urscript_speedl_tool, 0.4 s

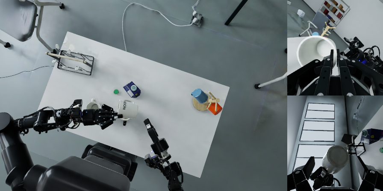R 9 903 -56, -47 4 88, 5 100 -2, 86. L -109 876 -35, 100 6 6, 8 -64 -76, 10. Camera 1208, 0 100 6, 100 0 0

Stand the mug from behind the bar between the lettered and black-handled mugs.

speedl(in_tool([0.213, 0.047, -0.098, -0.44, -0.14, -1.54]), a=5) # right
rq_move(26) # right
speedl(in_tool([-0.150, -0.091, -0.099, 0.02, -1.24, 0.99]), a=5) # left
rq_move(255) # left
